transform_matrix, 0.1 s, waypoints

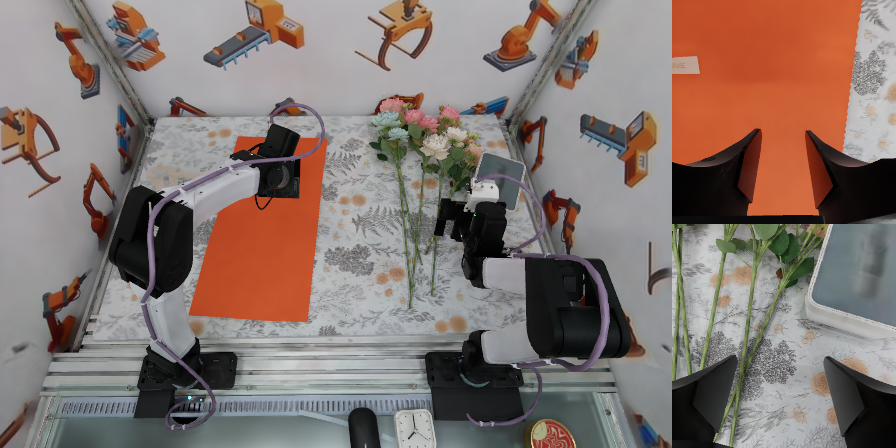R 358 -330 61, 90 -11 -43, -11 -99 4, 92. L 424 124 86, 58 -1 -81, -4 -100 -2, 46. Camera -111 -2 852, 50 -1 -87, -1 -100 1
right matrix: 0.431 -0.107 0.896 0.358 -0.012 -0.993 -0.113 -0.330 0.902 0.038 -0.430 0.061; gripper: 0.092
left matrix: 0.812 -0.036 0.582 0.424 -0.039 -0.999 -0.008 0.124 0.582 -0.016 -0.813 0.086; gripper: 0.046

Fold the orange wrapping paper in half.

left matrix: 0.847 -0.041 0.530 0.417 -0.046 -0.999 -0.003 0.108 0.530 -0.022 -0.848 0.081; gripper: 0.040
